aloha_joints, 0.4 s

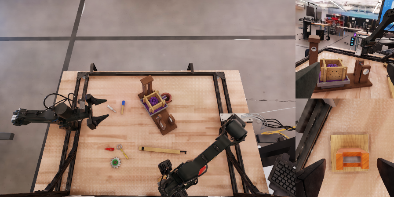R joints 39 126 99 -49 2 12, -294 -84 66, -12 22 -97, 89 45 0, 60. L joints -2 0 2 1 -17 -6, 37 226 221, 23 -97 5, -97 -23 12, 80. Camera -298 5 1043, 43 1 -90, 1 -100 -1
[-0.041, 0.004, 0.030, 0.012, -0.288, -0.107, 1.00, 0.687, 2.200, 1.723, -0.849, 0.041, 0.204, 0.75]

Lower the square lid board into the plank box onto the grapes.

[-0.041, 0.004, 0.030, 0.012, -0.288, -0.107, 1.00, 0.685, 2.240, 1.711, -0.797, 0.041, 0.198, 0.75]
